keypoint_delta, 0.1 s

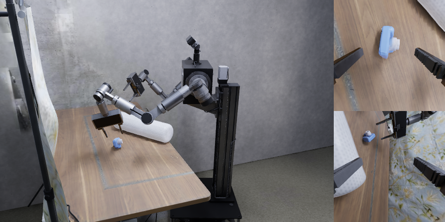R -272 592 1949, -36 31 -88, -38 -91 -16, 85. L -314 729 1599, 15 89 44, 97 -21 10, 86. Base. Head 0 46. Camera 841, 0 34 94, 100 0 0

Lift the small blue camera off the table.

R499499496503505501506495496 L499501500498501498506500501 B500500500
